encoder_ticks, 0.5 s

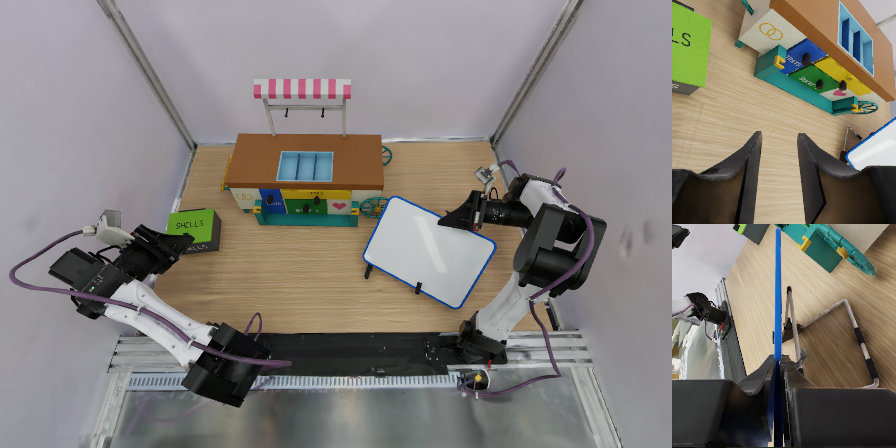R joints -23 107 74 -85 -78 -69, 298 -260 168, 29 94 -18, 57 -32 -75, 6. L joints 62 52 52 -54 64 6, 210 378 244, 92 -20 -34, 9 -74 66, 28. Camera -116 13 863, 51 2 -86, -1 -100 -2
1789,3265,2889,1077,1157,1267,6,2757,2635,2640,1435,2780,2114,28

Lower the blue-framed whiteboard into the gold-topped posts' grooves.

1791,3265,2889,1071,1132,1294,0,2757,2635,2640,1435,2780,2114,28
